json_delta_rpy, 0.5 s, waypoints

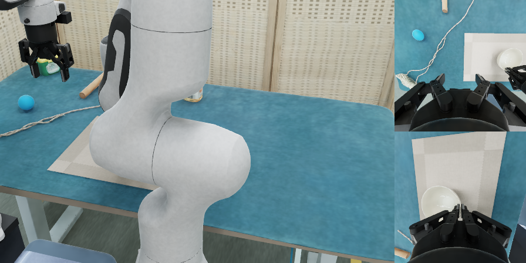R 365 -10 67, 18 -3 -98, -98 -9 -18, 5. L 379 252 220, 1 0 -100, 6 -100 1, 80. Camera -507 -474 739, 79 28 -54, 33 -94 0

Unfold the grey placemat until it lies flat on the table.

{"right": {"position": {"x": -3.0, "y": 13.3, "z": -6.3}, "rotation": {"roll": 2.2, "pitch": 0.4, "yaw": -0.3}, "grip": 0.00}, "left": {"position": {"x": 0.1, "y": -0.3, "z": 0.2}, "rotation": {"roll": 0.0, "pitch": 0.0, "yaw": 0.1}}}
